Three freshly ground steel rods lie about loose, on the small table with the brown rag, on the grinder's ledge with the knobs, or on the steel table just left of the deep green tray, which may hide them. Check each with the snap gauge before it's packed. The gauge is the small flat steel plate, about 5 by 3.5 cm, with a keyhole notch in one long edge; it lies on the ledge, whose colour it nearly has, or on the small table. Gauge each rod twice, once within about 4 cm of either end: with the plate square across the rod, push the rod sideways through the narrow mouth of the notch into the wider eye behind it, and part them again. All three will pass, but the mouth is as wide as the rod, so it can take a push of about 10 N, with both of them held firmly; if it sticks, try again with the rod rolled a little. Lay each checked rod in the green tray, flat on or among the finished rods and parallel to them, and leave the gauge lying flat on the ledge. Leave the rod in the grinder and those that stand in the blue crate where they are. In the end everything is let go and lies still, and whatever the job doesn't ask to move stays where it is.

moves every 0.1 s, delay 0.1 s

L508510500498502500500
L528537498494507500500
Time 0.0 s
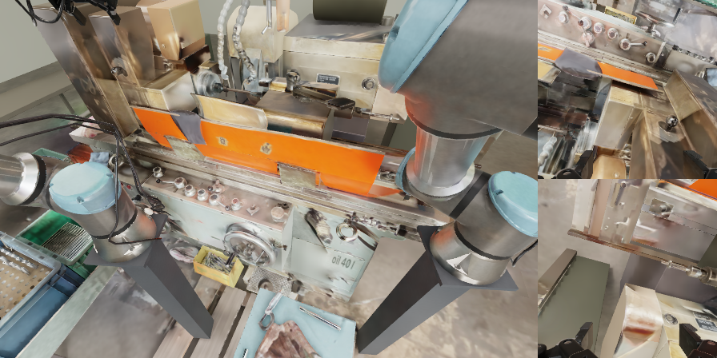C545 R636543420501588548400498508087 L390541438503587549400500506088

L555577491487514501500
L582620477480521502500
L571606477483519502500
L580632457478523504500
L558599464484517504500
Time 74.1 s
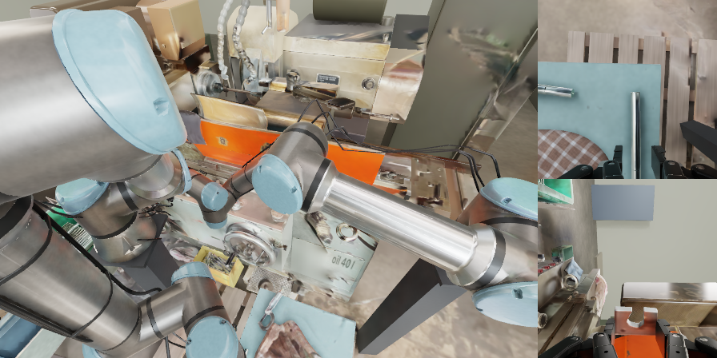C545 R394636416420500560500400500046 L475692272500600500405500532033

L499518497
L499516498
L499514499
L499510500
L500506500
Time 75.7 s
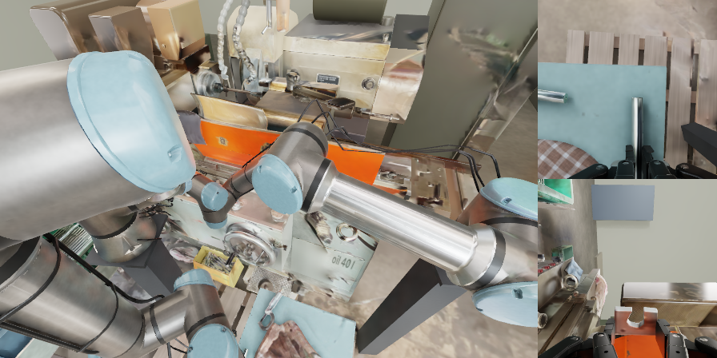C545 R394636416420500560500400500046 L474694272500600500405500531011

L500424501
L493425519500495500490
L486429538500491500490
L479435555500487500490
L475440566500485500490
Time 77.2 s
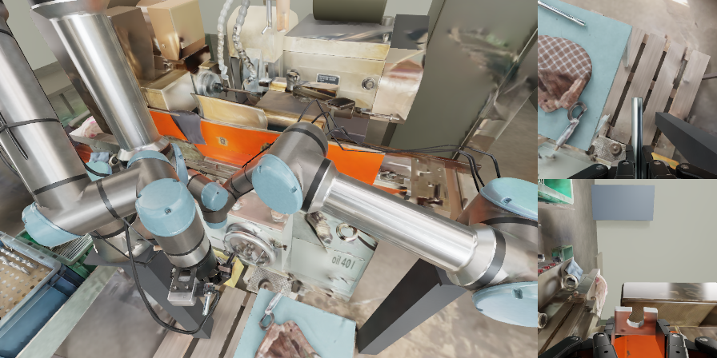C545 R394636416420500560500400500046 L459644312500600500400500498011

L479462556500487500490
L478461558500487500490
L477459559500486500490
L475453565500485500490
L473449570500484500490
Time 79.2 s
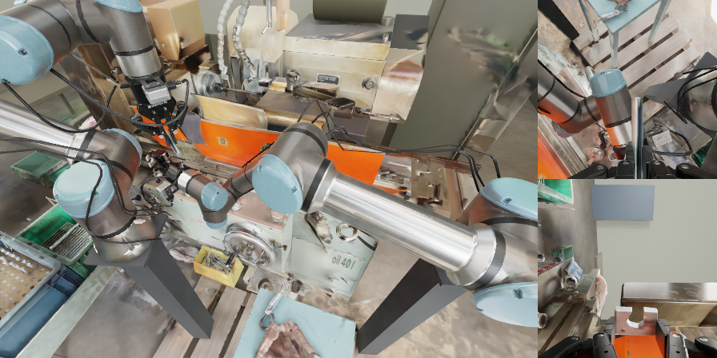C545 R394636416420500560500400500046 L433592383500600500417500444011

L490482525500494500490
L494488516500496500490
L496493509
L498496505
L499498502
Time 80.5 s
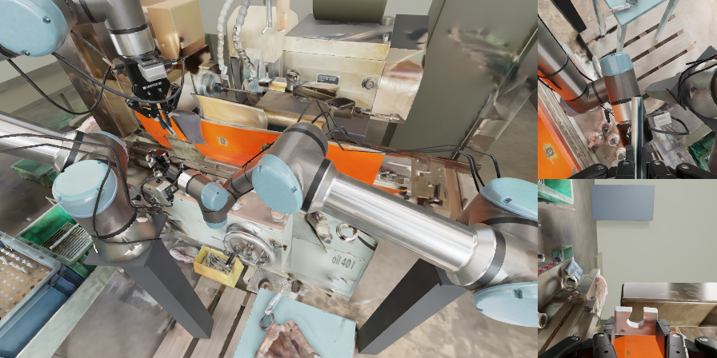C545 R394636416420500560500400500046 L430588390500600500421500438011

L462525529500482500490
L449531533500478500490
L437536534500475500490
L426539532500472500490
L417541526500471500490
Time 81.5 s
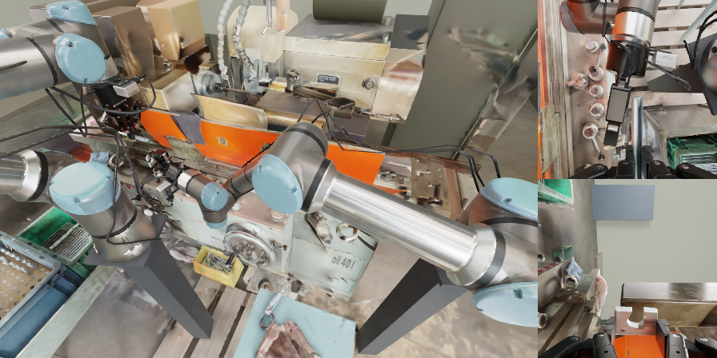C545 R394636416420500560500400500046 L390608405500600500462500408011

L453521491500485500490
L470514493500491500490
L483509495500495500490
L491505497
L496503498
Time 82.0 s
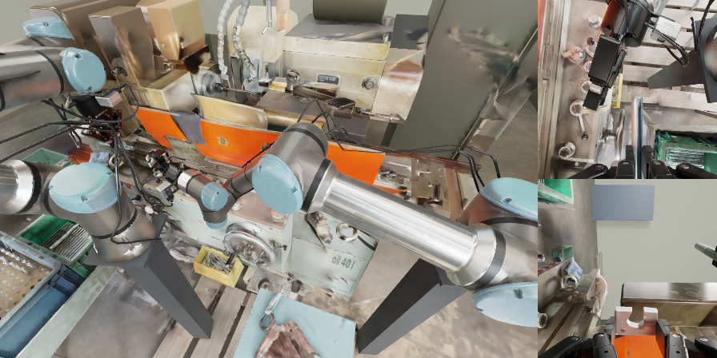C545 R394636416420500560500400500046 L379613403500600500473500404012

L498502499
L499502499
hold
hold
hold
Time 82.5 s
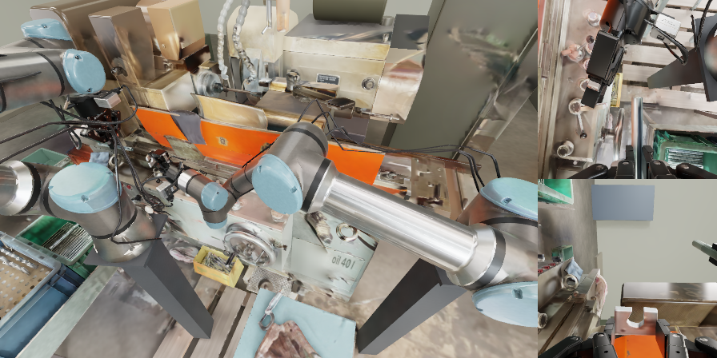C545 R394636416420500560500400500046 L379613402500600500474500403012

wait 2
L499505503
L496518508500498500490
L491535513500496500490
L485552515500493500490
L480563513500492500490
L478564508500492500490
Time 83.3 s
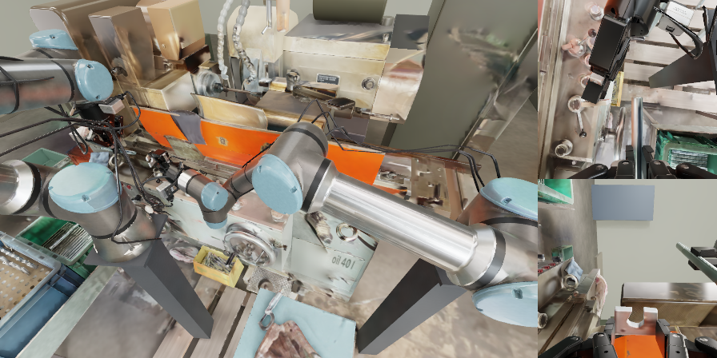C545 R394636416420500560500400500046 L377621405500600500477500403012

L480554503500493500490
L486537500500496500490
L491523499
L495512500
L497505500
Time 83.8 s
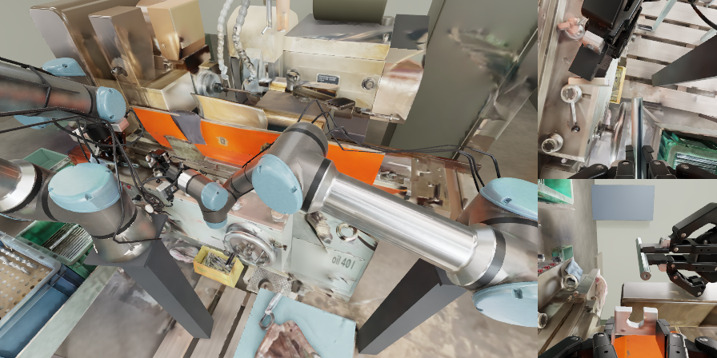C545 R394636416420500560500400500046 L372635406500600500483500402011

L499502500
hold
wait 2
L506500500
L511501501
L517501501
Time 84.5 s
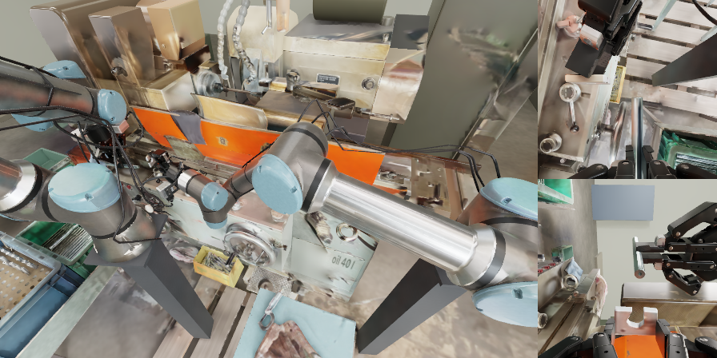C545 R394636416420500560500400500046 L372636406500600500483500402011

L521501501
L523501501
L523501502
L522500504
L521500506
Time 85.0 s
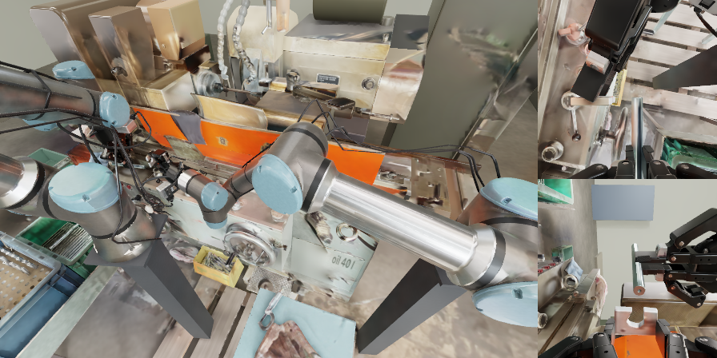C545 R394636416420500560500400500046 L378637407500600500483500402011

L518500509
L514500511
L510500513
L508499515
L506499515
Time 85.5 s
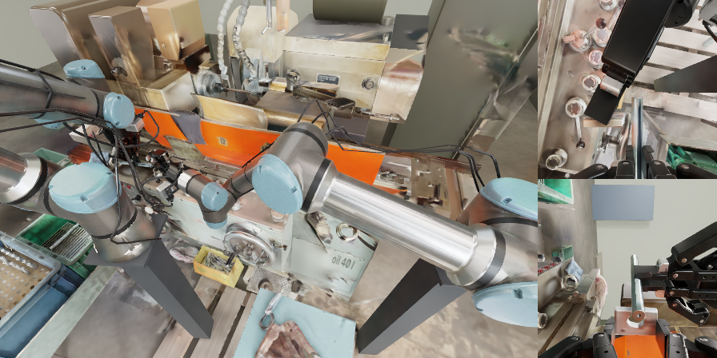C545 R394636416420500560500400500046 L382637409500600500483500402011

L505499516
L504499516
L504499516
L503498514
R499499498 L502498512
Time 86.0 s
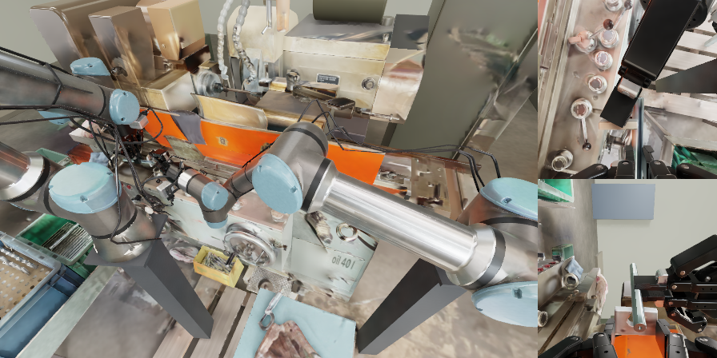C545 R394636417420500561500400500046 L383637413500600499483499402012

R499499497 L502498509
L501499505
L500499498
L499499492
L498499486
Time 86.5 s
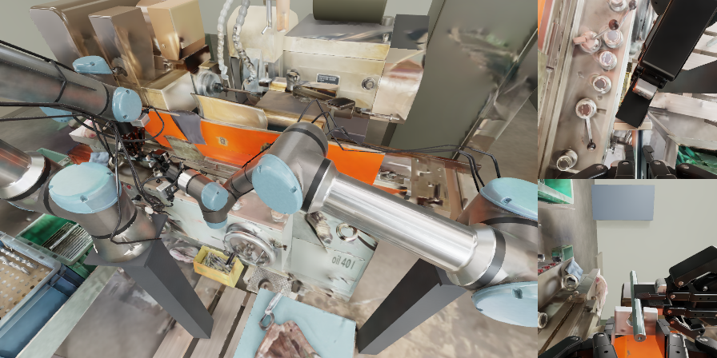C545 R394636416420500560500400500046 L384637415500600500483500402012

L497499481
L497499479
L497499478
L496500479
R501501503 L495501478
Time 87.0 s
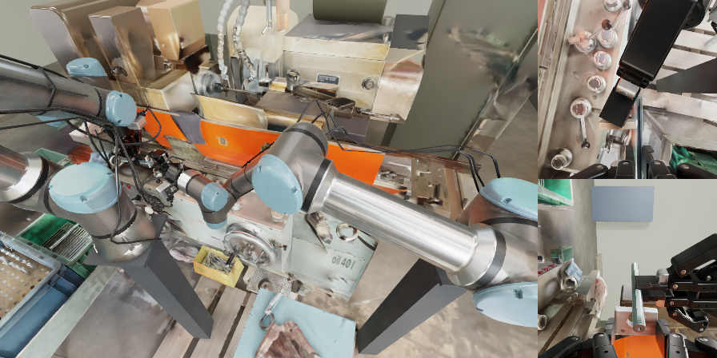C545 R394636416420500560500400500046 L383637409500600500483500402012

L491500484
L487500487
L488500491
L483490496
L479480499
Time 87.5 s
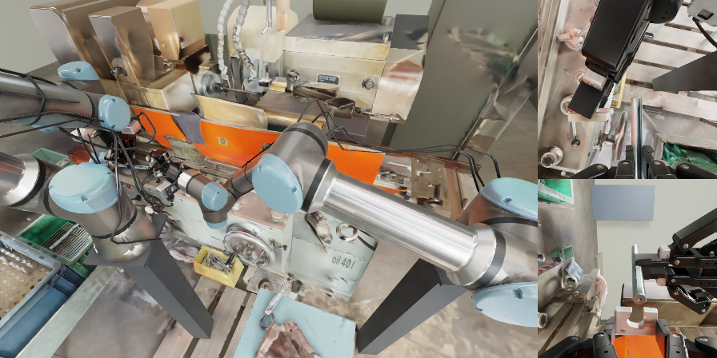C545 R394636416420500560500400500046 L379637405500600500483500402012

L475471503
L472465505
L478471504500522500490
L485479503500545500490
L491487502500566500490
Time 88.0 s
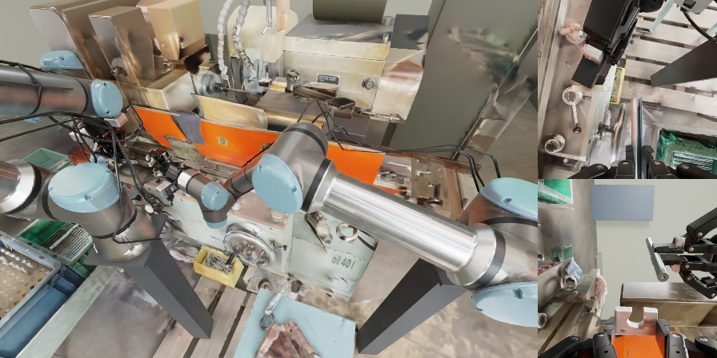C545 R394636416420500560500400500046 L373630406500600500478500403012

L496493501500580500490
L498496501500587500490
L500498501500591500490
L500498501500593500490
L500498501500595500490
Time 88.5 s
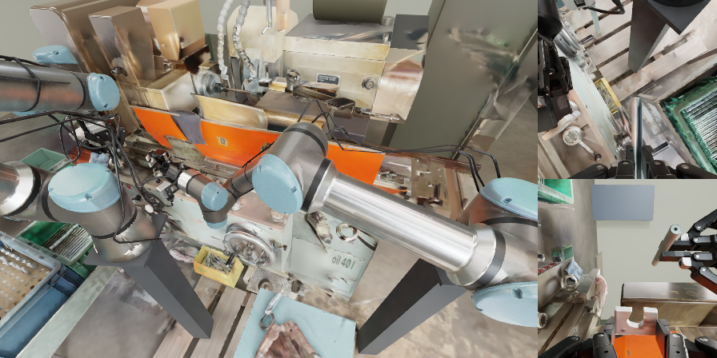C545 R394636416420500560500400500046 L371627406499600500411499454012

L500499501500597500490
L501499501500599500490
L501499500499601500490
L501499500499603500490
L501499501499605500490
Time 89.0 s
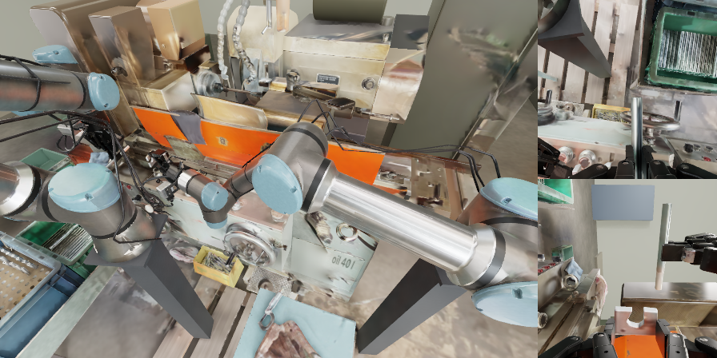C545 R394636416420500560500400500046 L371627406499600500408499540012

L501499501499607500490
L501499501500609500490
L501499501500611500490
L501499501500591500490
L501499501500570500490
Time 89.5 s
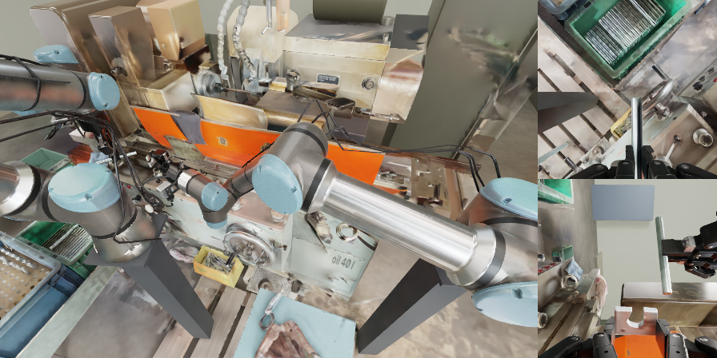C545 R394636416420500560500400500046 L371627406500600500474500597012

L500499500500550500490
L500499500500530500490
L500499500500516500490
L500499500500507500490
L500499500500503500490
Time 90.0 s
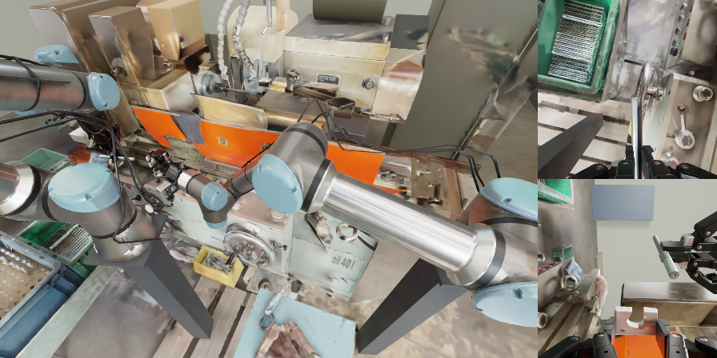C545 R394636416420500560500400500046 L371627406500600500516500599012

hold
hold
hold
L504503501
L507508501
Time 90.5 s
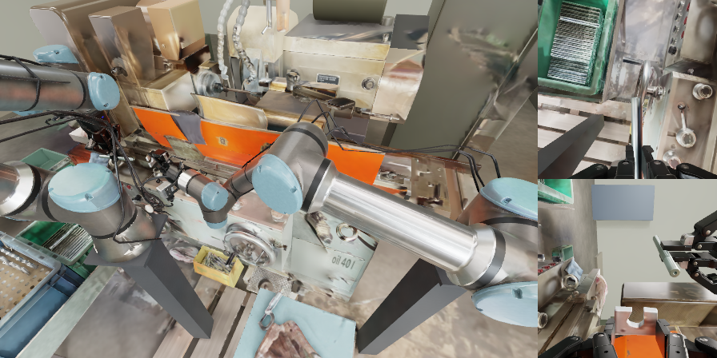C545 R394636416420500560500400500046 L371627406500600500518500598012

L510512502
L512515501
L513516501
L514517501
L515517501
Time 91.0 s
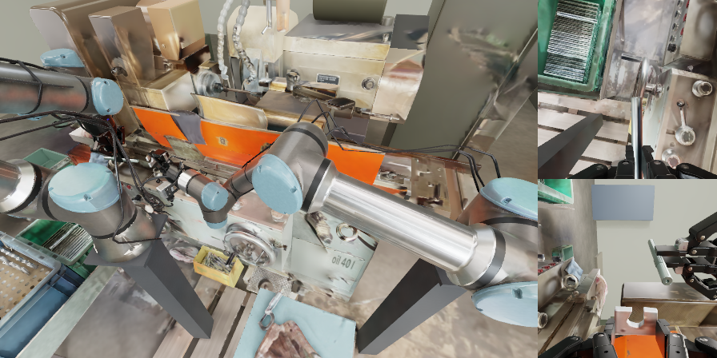C545 R394636416420500560500400500046 L374630407500600500517500598012

L515517502
L515517502
L515517502
L516513504
L517510506
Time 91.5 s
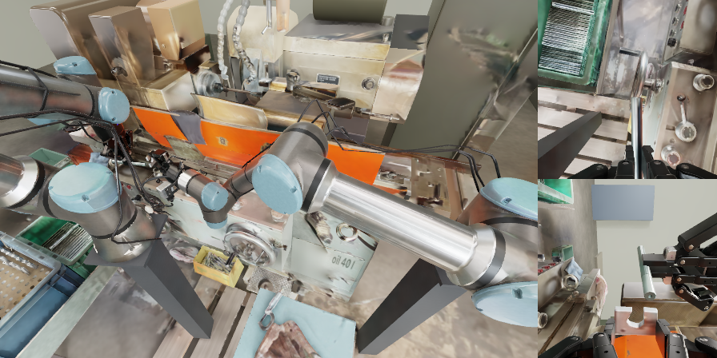C545 R394636416420500560500400500046 L379635407500600500517500598012

L515506508
L512504510
L509503511
L507501513
L505501515
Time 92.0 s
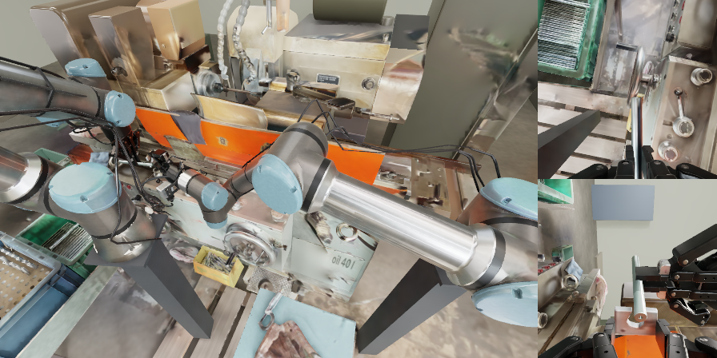C545 R394636416420500560500400500046 L382636410500600500517500598012

L504500515
L503500515
L503500515
L503500513
R499500498 L502500511
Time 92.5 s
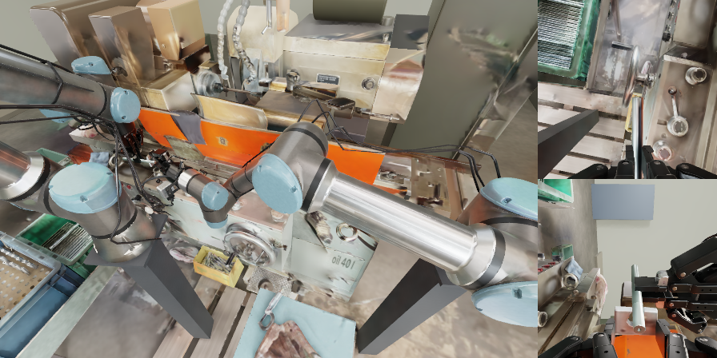C545 R394636417420500560500400500046 L383636414500600500517500598012

L501501506
L501501504
L500501497
L499500491
L498500486
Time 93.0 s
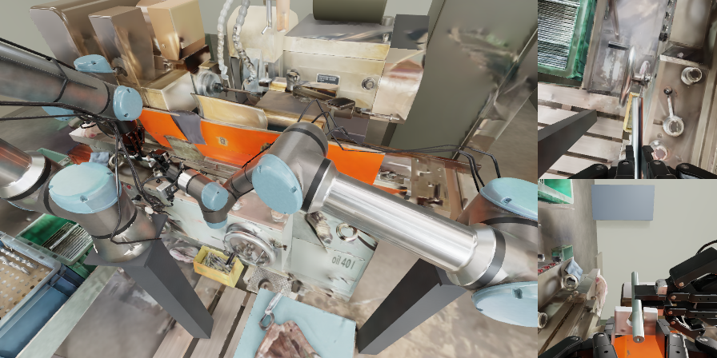C545 R394636416420500560500400500046 L384636416500600500517500598012

L497501481
L496501479
L496501477
L495501478
R501501502 L495502478
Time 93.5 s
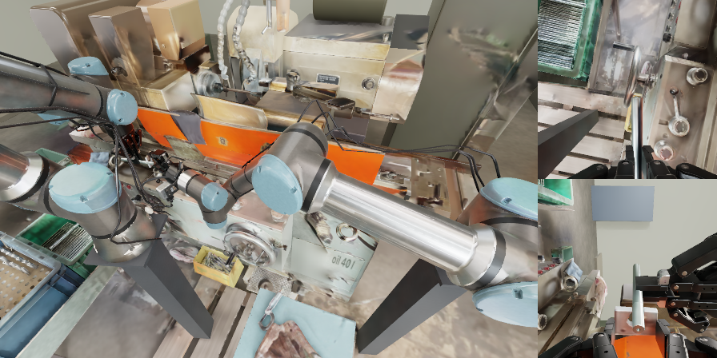C545 R393636415420500559500400500046 L382636410500600501517499598012

R502501505 L490503480
R501500503 L487502486
L488501490
L485492495
L482482498
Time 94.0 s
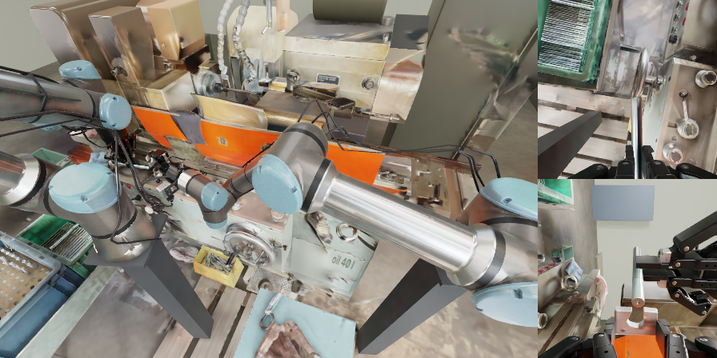C545 R394636416420500560500400500046 L379636406500600500517500598012

L479473501
L477466503
L482473502
L488481502
L493489501
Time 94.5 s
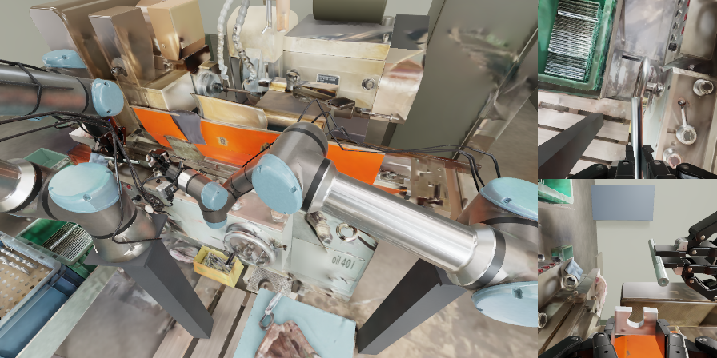C545 R394636417420500560500400500046 L374629406500600500517500598012

L497495500
L499497500
hold
hold
hold
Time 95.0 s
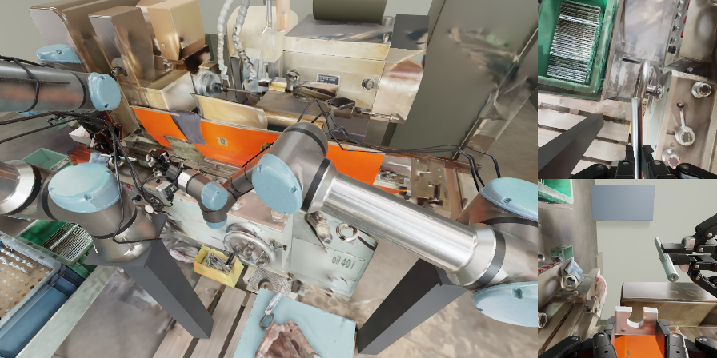C545 R394636417420500560500400500046 L372627406500600500517500598012

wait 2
L497502501500498500490
L490505504500493500490
L477510508500486500490
L461517512500477500490
L443526513500467500490
L425535511500458500490
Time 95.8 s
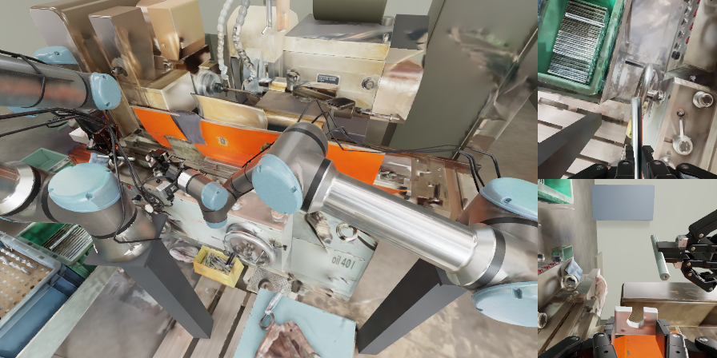C545 R394636417420500560500400500046 L366630408500600500504500600012

L409546504500451500490
L395556492500446500490
L386566477500443500490
L411553476500456500490
L410559463500455500490
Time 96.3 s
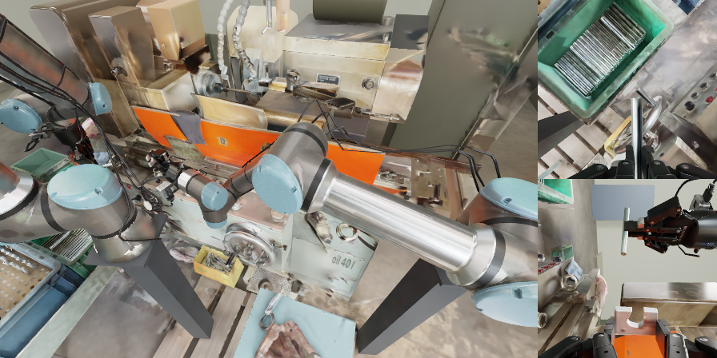C545 R394636417420500560500400500046 L337644408500600500453500588012

L413563450500455500490
L413570436500452500490
L433556446500462500490
L440556440500464500490
L450553439500467500490
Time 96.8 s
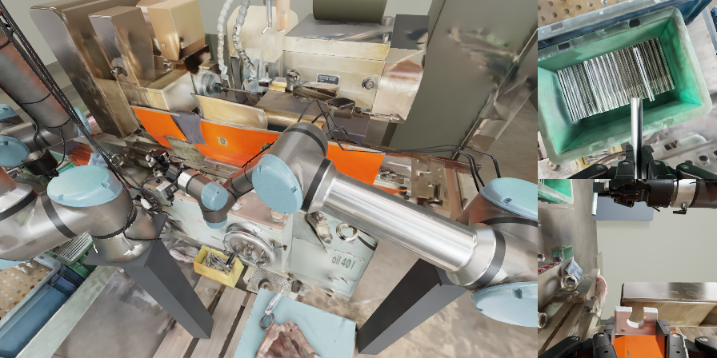C545 R394636417420500560500400500046 L314662393500600500419500559012

L457549441500470500490
L468540451500476500490
L479528466500484500490
L488517479500491500490
L494509489500495500490
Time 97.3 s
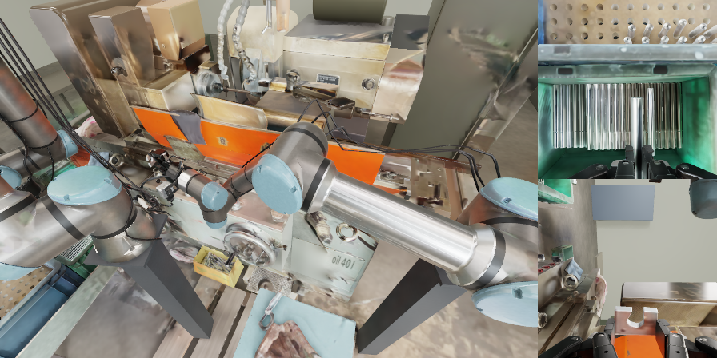C545 R394636417420500560500400500046 L303674379500600500407500537012

L497505494
L499502497
L500501499
hold
hold
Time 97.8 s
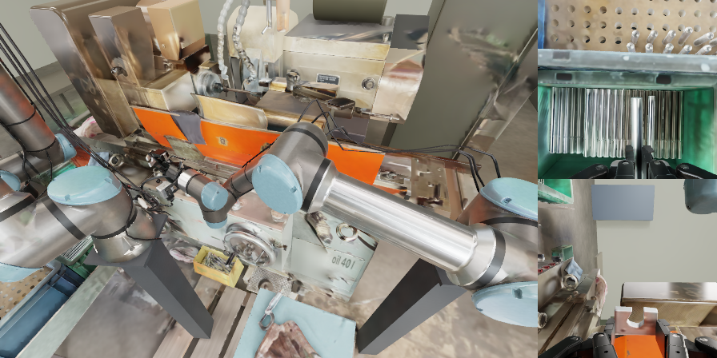C545 R394636417420500560500400500046 L302675377500600500406500534012

hold
L500506500
L501511500
L501516500
L500519500
L500521500
L500522500
L500522500
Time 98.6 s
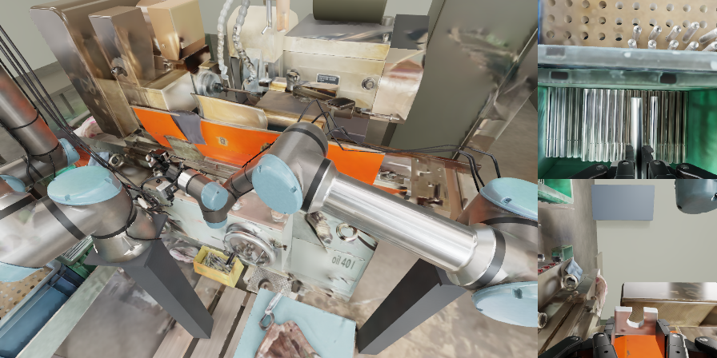C545 R394636417420500560500400500046 L302681377500600500406500534012

L500522500
L500522500
L500522500
L500522500
L500523500
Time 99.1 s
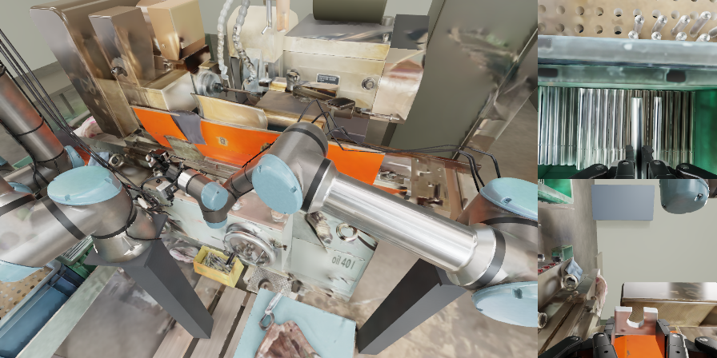C545 R394636417420500560500400500046 L303687377500600500406500534012

L500523500
L500523500
L500522500
L500522500
L500522500
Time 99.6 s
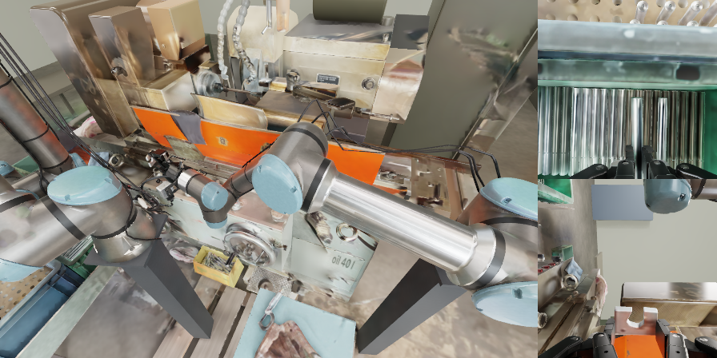C545 R394636417420500560500400500046 L303694377500600500406500534012

L500522500
L500520501
L500518501
L499513501
L499509501
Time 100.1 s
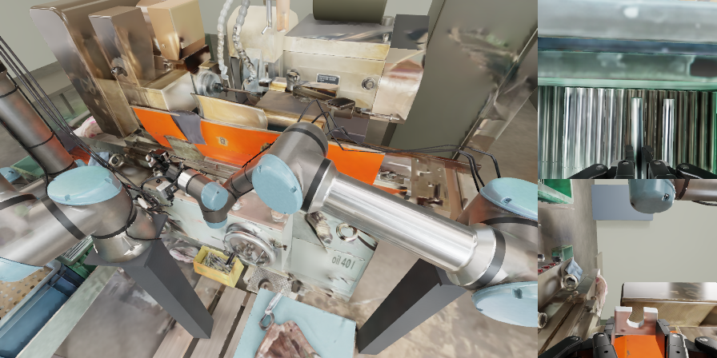C545 R394636417420500560500400500046 L303700377500600500406500534012

L500505500500501500519
L500502500500501500519
L500501500500501500519
L500500500500501500519
L500498500500500500509
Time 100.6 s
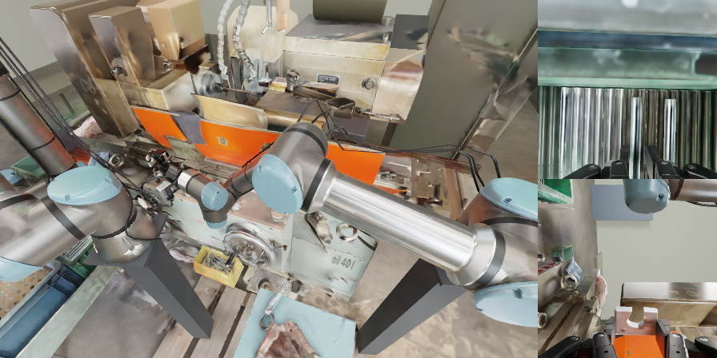C545 R394636417420500560500400500046 L303701377500600500406500535030

L500497500
L500491500
L500484500
L500462500500500500518
L500442500500500500518
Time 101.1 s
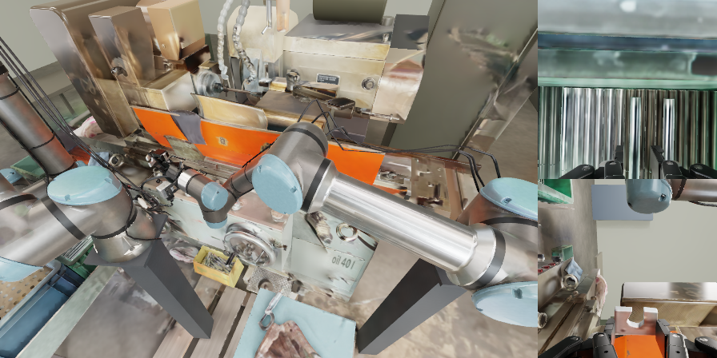C545 R394636417420500560500400500046 L302699377500600500406500535030

L500425500500500500518
L500414500500500500518
L521419503500504500500
L541426506500509500500
L560434510500513500500
